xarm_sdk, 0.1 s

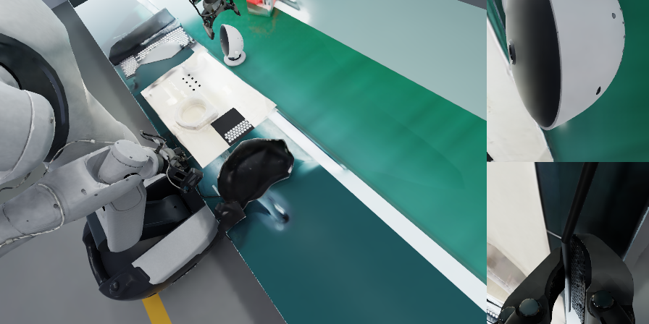R 142 -142 18, 44 25 -86, -89 -2 -46, 3. L 560 149 136, 18 -2 -98, 98 -12 18, 121. Camera 187 -578 625, 14 43 -89, 78 -60 -16
right.set_servo_cartesian([142.2, -142.0, 18.4, -151.8, 12.3, -82.0])
right.set_gripper_position(24)
left.set_servo_cartesian([560.4, 148.9, 135.8, 169.8, -0.2, 83.3])
left.set_gripper_position(850)

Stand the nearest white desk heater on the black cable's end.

right.set_servo_cartesian([142.3, -138.8, 16.1, -151.8, 12.5, -81.4])
right.set_gripper_position(0)
left.set_servo_cartesian([559.3, 135.5, 115.0, 170.2, 0.3, 84.0])
